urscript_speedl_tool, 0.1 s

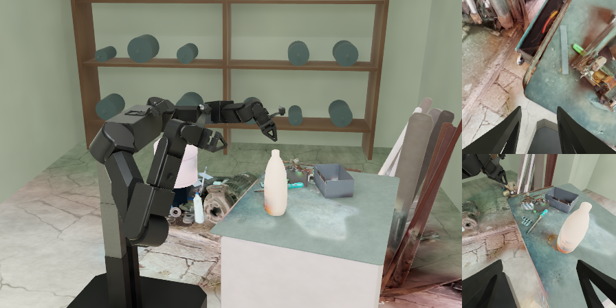R -52 504 1498, 65 45 62, 69 -1 -72, 85. L 193 656 2016, 50 86 6, 12 0 -99, 40. Base. Camera 787, 0 34 94, 100 0 0

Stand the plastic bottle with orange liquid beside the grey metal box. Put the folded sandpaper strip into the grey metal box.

speedl(in_tool([0.000, 0.000, 0.000, 0.00, 0.00, 0.00]), a=5) # right
rq_move(41) # right
speedl(in_tool([0.000, 0.000, 0.000, 0.00, 0.00, 0.00]), a=5) # left
rq_move(154) # left
set_base([0.049, -0.004, -0.01])
